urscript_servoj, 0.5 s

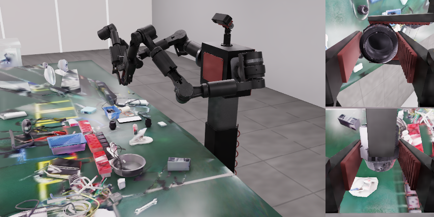R joints -29 67 96 -77 74 107 -42, 537 -26 369, 0 71 -71, 100 -1 0, 42. L joints 1 81 -75 -61 -72 95 -65, 537 -13 381, 0 -71 -71, 1 -71 71, 41. Camera 931 1679 846, -32 -88 -34, -94 34 0
servoj([-0.5013, 1.1713, 1.6821, -1.3356, 1.2936, 1.8715, -0.7303]) # right
rq_move(130) # right
servoj([0.0245, 1.4170, -1.3009, -1.0653, -1.2487, 1.6573, -1.1328]) # left
rq_move(134) # left

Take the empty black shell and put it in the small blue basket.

servoj([-0.5019, 1.1709, 1.6826, -1.3389, 1.2952, 1.8725, -0.7275]) # right
rq_move(183) # right
servoj([0.0269, 1.4153, -1.3043, -1.0685, -1.2503, 1.6548, -1.1316]) # left
rq_move(54) # left
